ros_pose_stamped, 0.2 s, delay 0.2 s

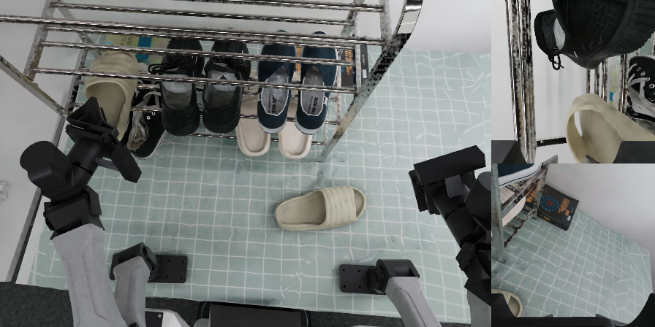R 204 -323 282, 81 -3 -59, 26 -88 40, 49. L 324 382 297, 95 -24 -20, -20 1 -98, 31. Camera 23 48 915, 30 1 -96, 5 -100 0
right_pose: {position: {x: 0.2039, y: -0.3231, z: 0.2822}, orientation: {x: 0.864, y: 0.216, z: 0.438, w: 0.124}}
right_gripper: {position: 0.0486}
left_pose: {position: {x: 0.3242, y: 0.3816, z: 0.2966}, orientation: {x: -0.488, y: 0.600, z: -0.507, w: 0.380}}
left_gripper: {position: 0.0306}

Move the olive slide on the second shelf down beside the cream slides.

right_pose: {position: {x: 0.2040, y: -0.3231, z: 0.2820}, orientation: {x: 0.864, y: 0.216, z: 0.437, w: 0.124}}
right_gripper: {position: 0.0491}
left_pose: {position: {x: 0.3302, y: 0.3826, z: 0.2915}, orientation: {x: -0.500, y: 0.593, z: -0.511, w: 0.371}}
left_gripper: {position: 0.0300}
